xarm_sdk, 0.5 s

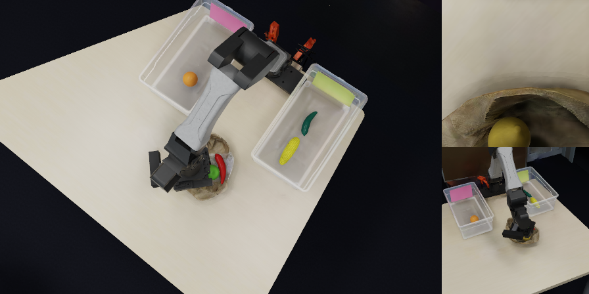R 357 46 35, 11 18 -98, -68 -70 -20, 55. Camera 421 134 1092, -13 -10 -99, -61 79 0
arm.set_servo_cartesian([357.4, 46.0, 34.8, -168.4, 2.5, -43.6])
arm.set_gripper_position(634)

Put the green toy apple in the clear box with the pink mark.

arm.set_servo_cartesian([348.9, 49.5, 22.3, -169.7, 3.1, -43.2])
arm.set_gripper_position(633)
